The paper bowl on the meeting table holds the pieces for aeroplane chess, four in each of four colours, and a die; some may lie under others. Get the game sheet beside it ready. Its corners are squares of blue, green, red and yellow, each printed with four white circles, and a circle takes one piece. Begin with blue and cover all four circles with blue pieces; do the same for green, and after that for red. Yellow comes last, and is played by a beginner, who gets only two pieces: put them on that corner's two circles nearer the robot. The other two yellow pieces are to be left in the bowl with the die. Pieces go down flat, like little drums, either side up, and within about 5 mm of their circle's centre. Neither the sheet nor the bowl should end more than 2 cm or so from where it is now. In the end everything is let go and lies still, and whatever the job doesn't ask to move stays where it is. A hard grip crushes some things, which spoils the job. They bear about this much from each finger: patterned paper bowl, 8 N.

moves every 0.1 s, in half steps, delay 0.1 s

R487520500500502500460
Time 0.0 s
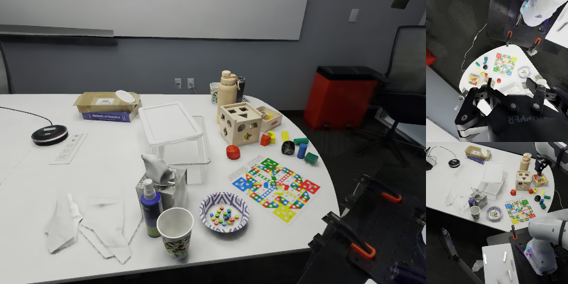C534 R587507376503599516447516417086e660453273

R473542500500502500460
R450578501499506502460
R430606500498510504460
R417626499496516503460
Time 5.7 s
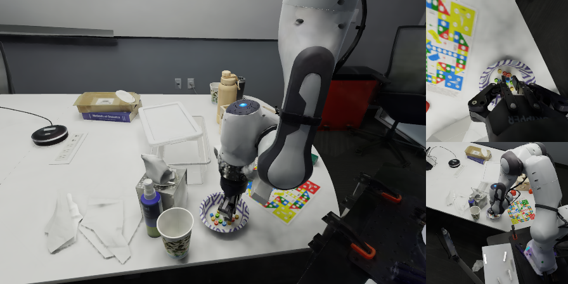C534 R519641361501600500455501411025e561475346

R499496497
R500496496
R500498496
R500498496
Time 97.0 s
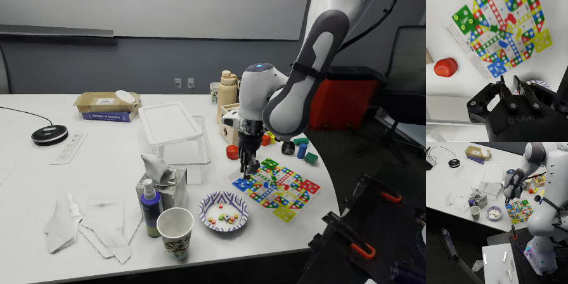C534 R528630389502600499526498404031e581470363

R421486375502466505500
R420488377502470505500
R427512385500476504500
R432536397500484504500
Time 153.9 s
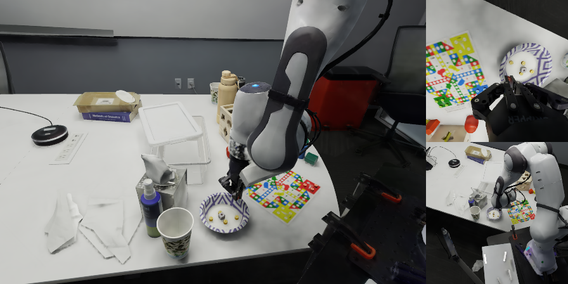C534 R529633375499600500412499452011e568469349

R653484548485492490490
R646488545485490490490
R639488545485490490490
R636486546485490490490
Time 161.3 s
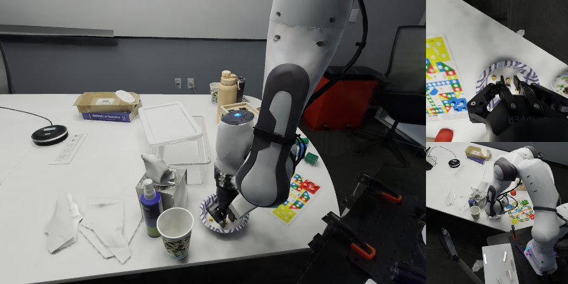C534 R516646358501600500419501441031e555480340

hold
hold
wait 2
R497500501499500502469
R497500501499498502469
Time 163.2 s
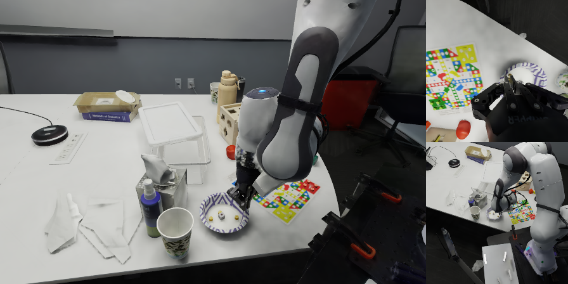C534 R535634365503600496420500440011e568468346

R666476515485492490490
R654490515487492491490
R647504516490492493490
R608530509493494496490
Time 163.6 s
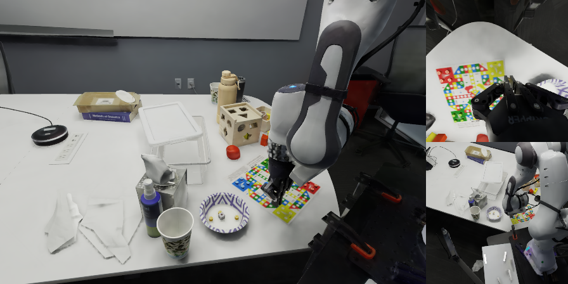C534 R559635369508599489421500439011e576467356

R573552502496494498490
R539560495
R517558493
R504540497
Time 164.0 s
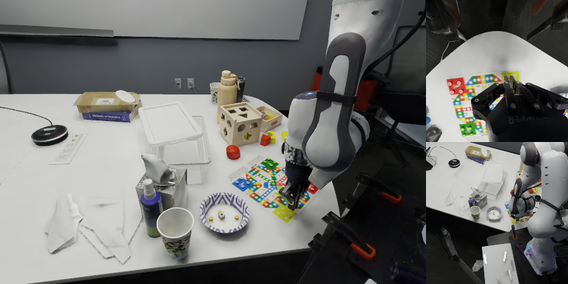C534 R568642368509599488421499438011e578471362

R500522504
R498508508
R498500508
R499498506
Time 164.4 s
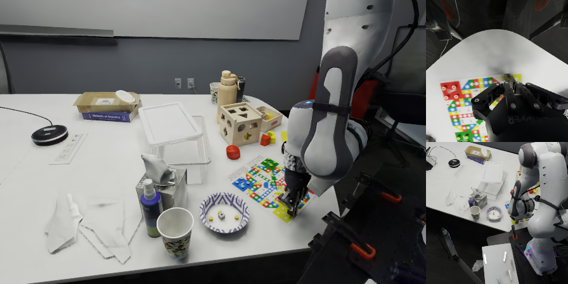C534 R567645369508599487422499438011e577475364

R503498504
R505498503
R504498500
hold
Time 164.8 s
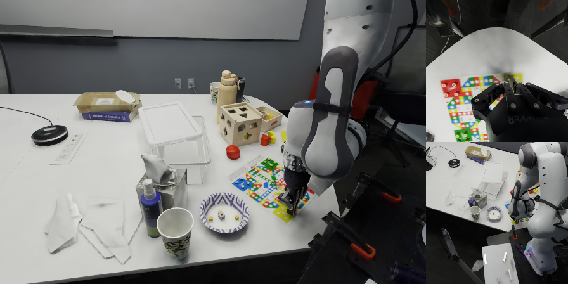C534 R568645369509599488423499436011e576475364

hold
hold
hold
hold
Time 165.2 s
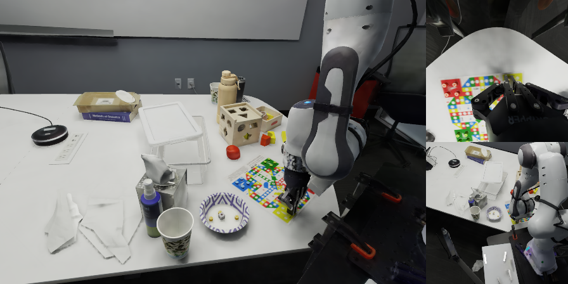C534 R568645369509599488423500436011e576475363

hold
hold
hold
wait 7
R501498498498500499520
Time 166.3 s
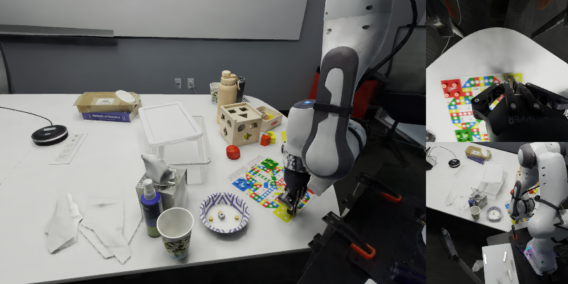C534 R568645369509599488423500437011e576475363

R501498498498500499520
R500476500500500500520
R499454502500500500511
R482420500500502500500
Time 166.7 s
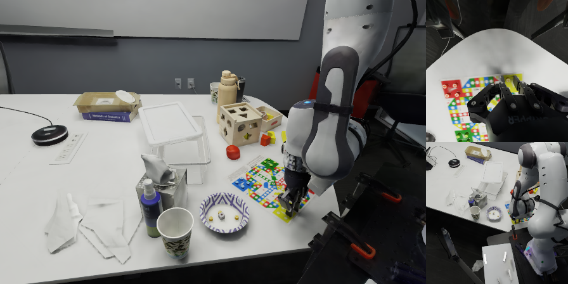C534 R568644369510599488423500437031e577472362

R467394499502504501500
R425402497504510502500
R393422494507516504500
R368456490509520505500
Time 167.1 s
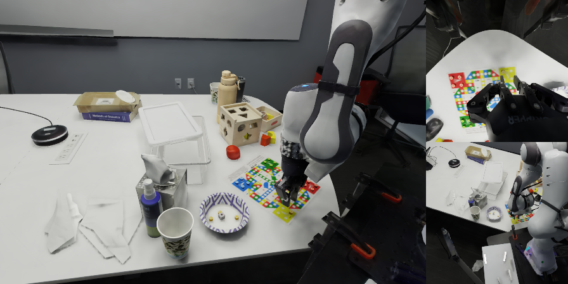C534 R560632370509599490421501439031e579464356

R355486488511524506500
R347506490510524507500
R346518496511526508500
R346526501510526507500
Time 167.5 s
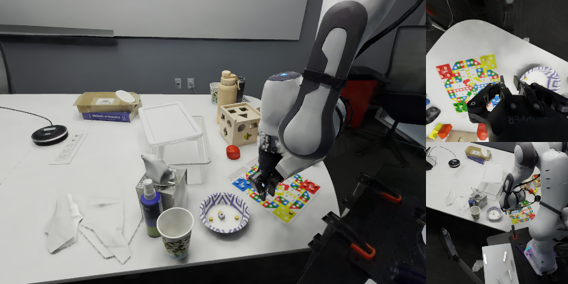C534 R539628368504600495415501448031e574461347

R349534504508526506500
R356552508507522504500
R362568509505518503500
R402592510502512501500
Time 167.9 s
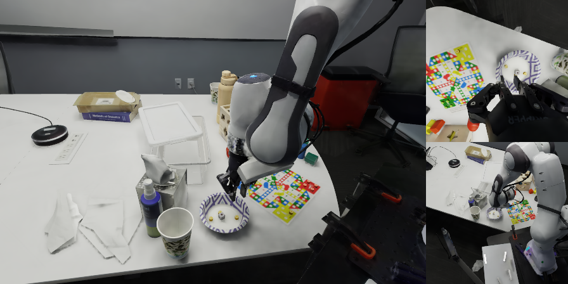C534 R518629367500600499410500457031e565467342

R441610510500508500500
R471608512500506500500
R486596513
R485568512
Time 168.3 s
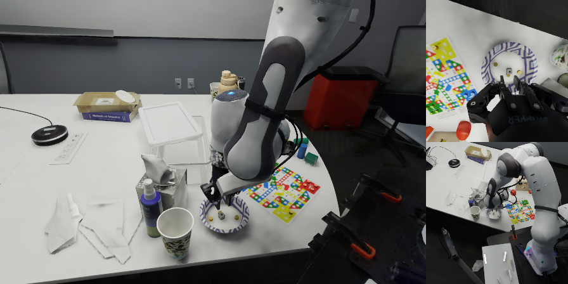C534 R513640367502600499409501459031e559476342

R482546509
R481530506500504504500
R484522505500504504500
R487520504
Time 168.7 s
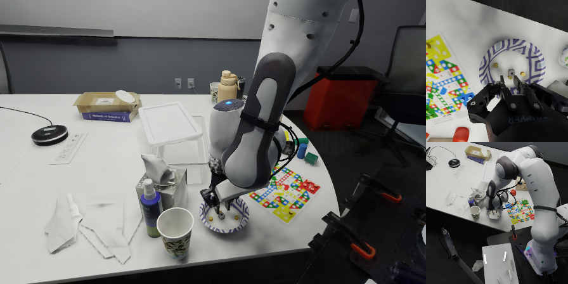C534 R512643368502600499409501459031e556480343

R487522502
R490520502
R491518500
R494512499
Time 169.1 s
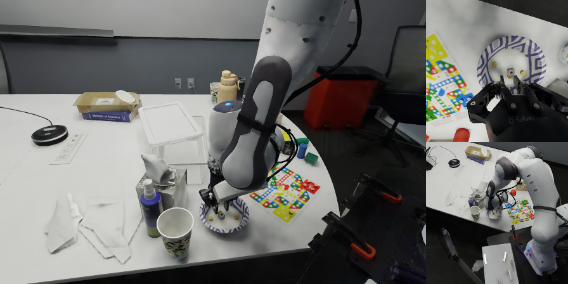C534 R512646368501600499408501462031e556481343

R496504500
hold
R500494500
R500494500
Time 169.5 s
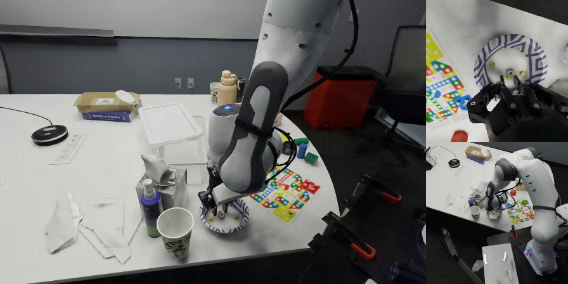C534 R511647368500600499408500461031e555483343

R503496499
R503496499
R503496499
R503496499
R503496499
R503496499
R503496499
R503496499
R503496499
R503496499
R503496499
R504496497
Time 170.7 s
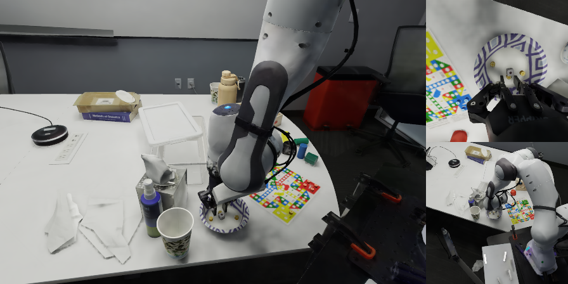C534 R511646368500600499408500461031e555483343

R504496497
R504496497
R504498497
R504498497
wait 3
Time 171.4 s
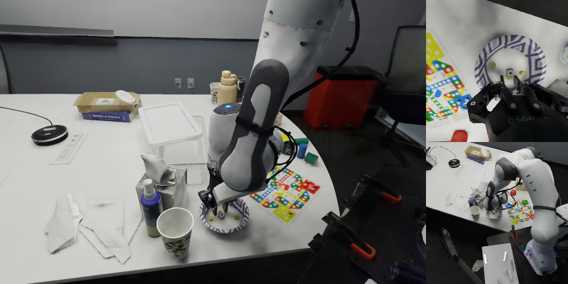C534 R511646368500600499408500461031e556482343

hold
hold
R500500500500500500469
R500500500500500500468
R500500500500500500472
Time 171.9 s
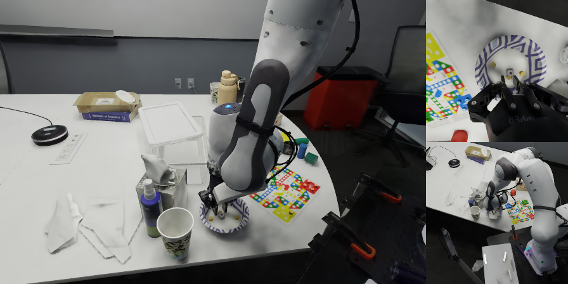C534 R511646368500600499408500461018e556482343

R500500500500500500482
R500500500500500500489
R500500500500500500489
R500476500500500500489
R500454500
R523426499501492498490
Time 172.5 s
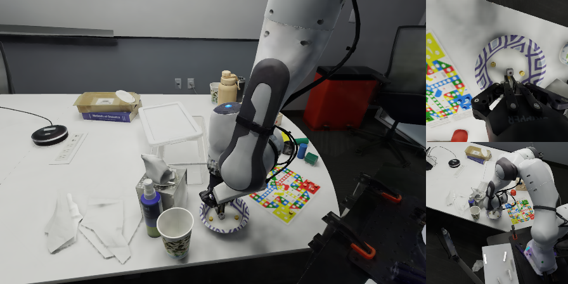C534 R511644368500600499408499461011e557480343

R549406496499486497490
R594422493497468492490
R630444493495452488490
R652470494492440485490
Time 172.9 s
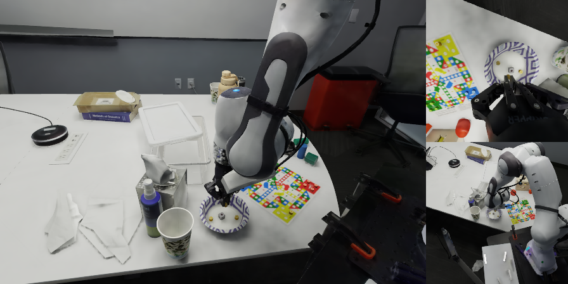C534 R519634368501600499414501449011e562471343

R659486493489436483490
R655494493487434482490
R650496493486432484490
R638510495487434486490
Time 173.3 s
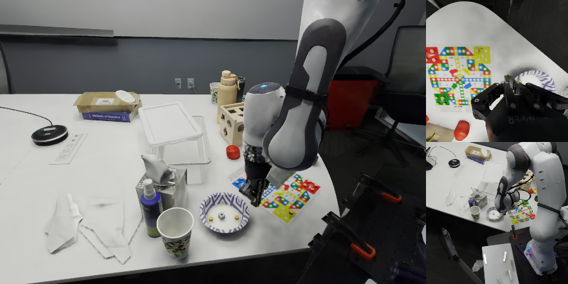C534 R543634366511599494435503424011e569466347

R630524498486436488490
R592544501490452493490
R556562505495466497490
R522568509497480501490
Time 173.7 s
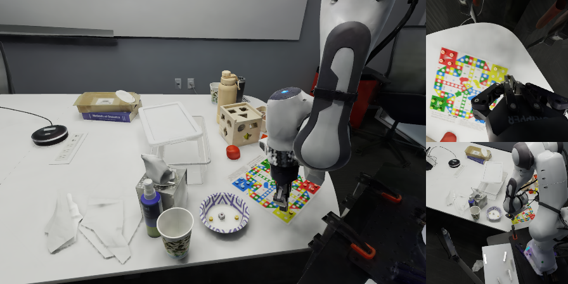C534 R561637364519598491457500410011e572467352

R503570511501488503490
R492556516503492504490
R486542522504494502490
R485530524504496502490
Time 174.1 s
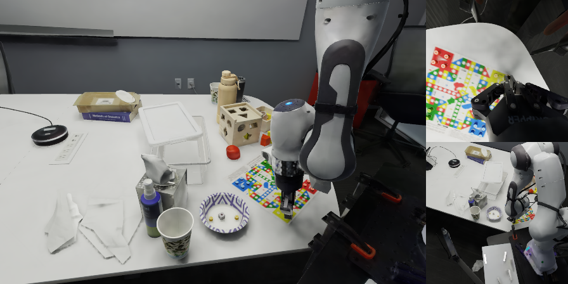C534 R563643363520598490461498408011e570471354

R485522524
R486518522
R490518519
R492518516
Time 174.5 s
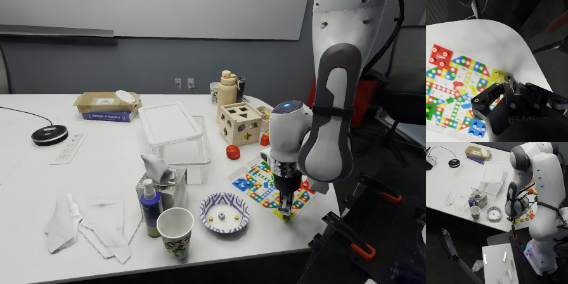C534 R562644364519598491462499408011e569473355

R494516511
R497510505
R497504501
hold
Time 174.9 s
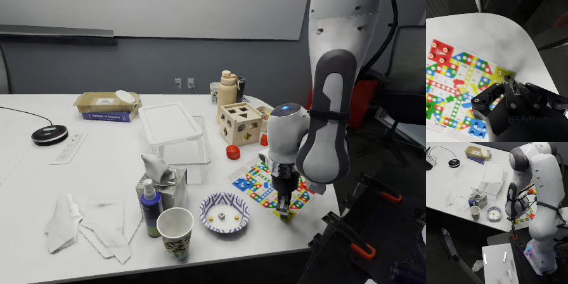C534 R561646366519598492463499407011e568475355

R499496497
R499496497
R501496498
R500496500
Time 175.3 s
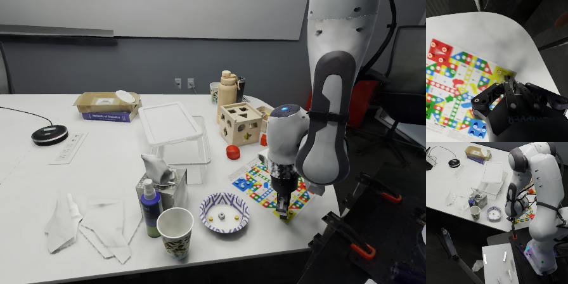C534 R561646366519598492462500407011e568475355

R502496501
R502496501
R500494500500500500514
R501494498500500500509
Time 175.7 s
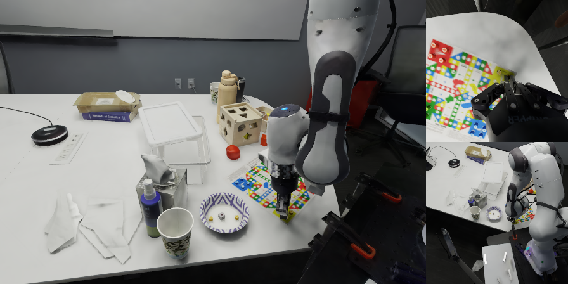C534 R561646366519598492462500407011e568475355

R500472500500500500508
R500448500
R494412515502506501500
R491380529502510501500
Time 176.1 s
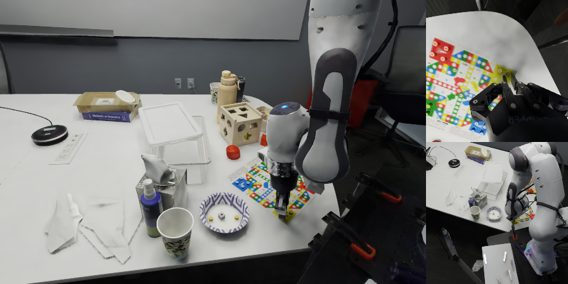C534 R559641368517598494461501408019e571470354

R482370556504516505500
R474370576504522509500
R467386593503526511500
R464402599502526513500
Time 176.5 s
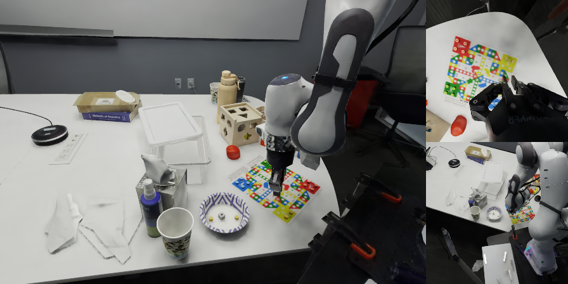C534 R554626379512599497454503412019e579460352

R456416606502524513500
R450424609502522514500
R448434604500522513500
R450440596499522511500
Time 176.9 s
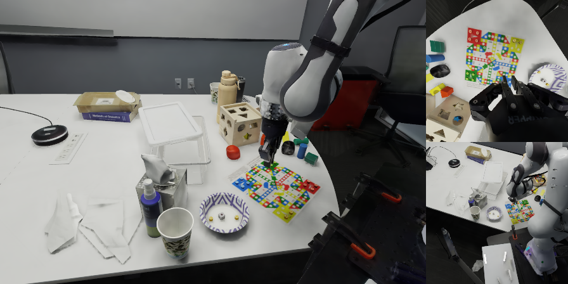C534 R547614397504600501441503419019e588455352

R460452576498516508500
R466462557496512507500
R478478529494506503500
R486488509492502503500
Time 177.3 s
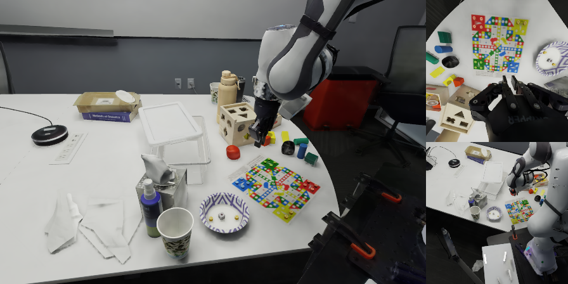C534 R542608409500600503434503425019e590454353

R493496496491500500500
R496500491491498500500
R497500492493498501500
R497500492493498501500
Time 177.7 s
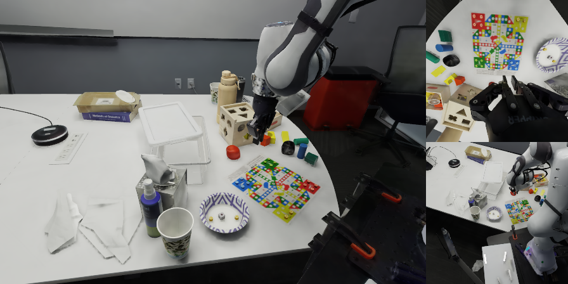C534 R541607409500600502434502425019e590454353

R498500495493498501500
hold
hold
hold
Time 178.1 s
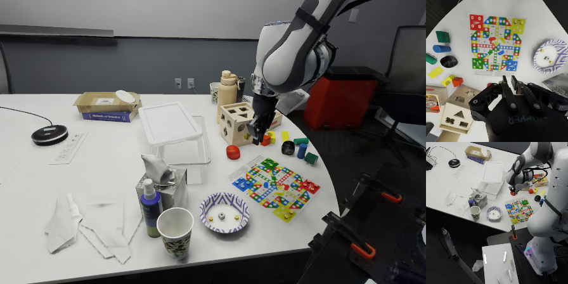C534 R541607408500600499434500425019e591454353

hold
hold
hold
hold
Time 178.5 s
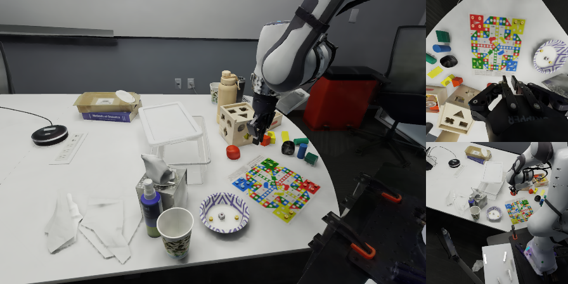C534 R541607408500600499435499424019e591454353

hold
hold
hold
hold
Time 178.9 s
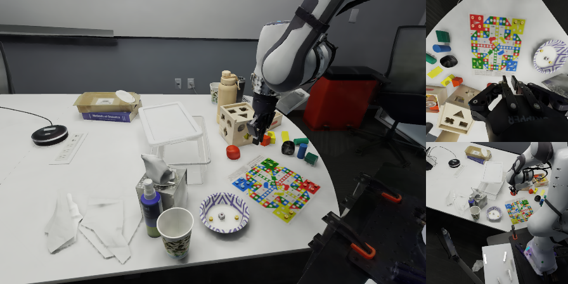C534 R541607408500600499435499424019e591454353

hold
hold
hold
hold
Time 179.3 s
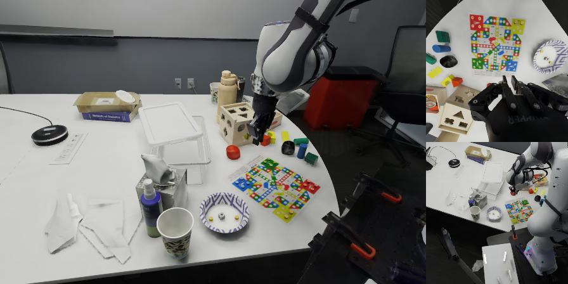C534 R541607408500600499435499424019e591454353

hold
hold
hold
hold
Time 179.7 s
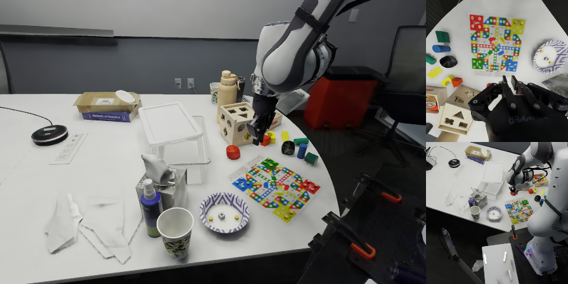C534 R541607408500600499435499424019e591454353

done
